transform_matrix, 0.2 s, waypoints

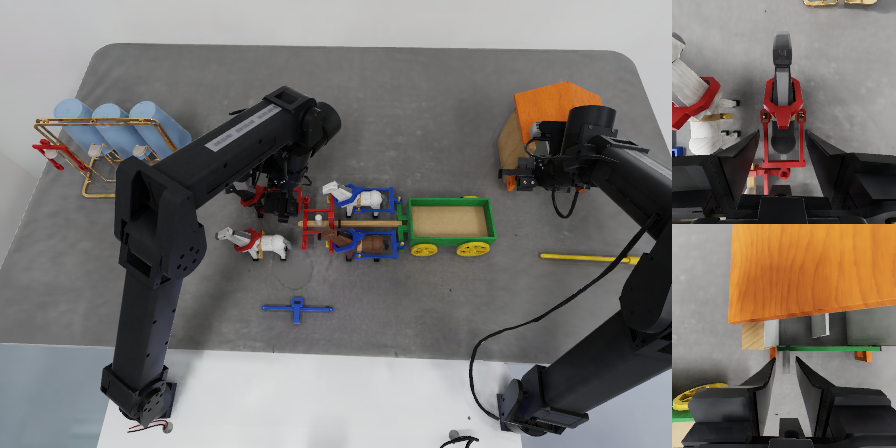R 422 -377 58, 43 -1 -90, -3 -100 0, 26. L 368 120 57, -2 30 -95, 100 2 -1, 60. Camera 3 -16 717, 43 3 -90, 3 -100 -2
right matrix: 0.903 -0.027 0.429 0.422 -0.026 -1.000 -0.008 -0.377 0.429 -0.004 -0.903 0.058; gripper: 0.026
left matrix: -0.016 1.000 -0.016 0.368 0.953 0.020 0.301 0.120 0.301 -0.010 -0.954 0.057; gripper: 0.060

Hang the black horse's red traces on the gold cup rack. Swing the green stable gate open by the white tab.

right matrix: 0.905 -0.035 0.425 0.422 -0.035 -0.999 -0.007 -0.377 0.425 -0.009 -0.905 0.056; gripper: 0.000
left matrix: -0.014 1.000 -0.020 0.370 0.955 0.019 0.295 0.122 0.296 -0.015 -0.955 0.057; gripper: 0.041
